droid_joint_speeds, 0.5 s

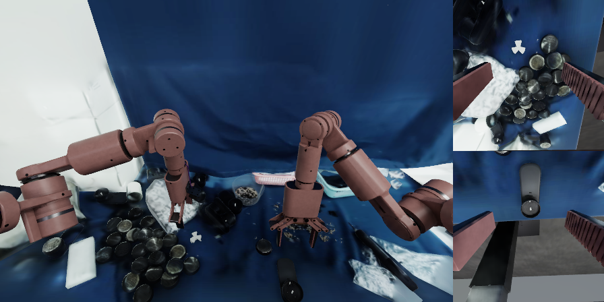R joints -40 86 74 -80 39 132 49, 369 -191 180, -25 1 -97, -7 -100 0, 81. L joints -150 -97 147 -70 -49 100 24, 473 121 183, 1 0 -100, -99 17 -1, 81. Torso joints 126. Base. Camera 54 -1 740, 80 -1 -60, -2 -100 -1

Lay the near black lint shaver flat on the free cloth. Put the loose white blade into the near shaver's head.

[0.02, 0.00, 0.00, 0.00, 0.02, 0.01, 0.01, 0.00, -0.02, 0.01, 0.00, 0.00, -0.02, 0.00, 0.00, 0.00, -0.077, 0.000, 0.000, 0.000]
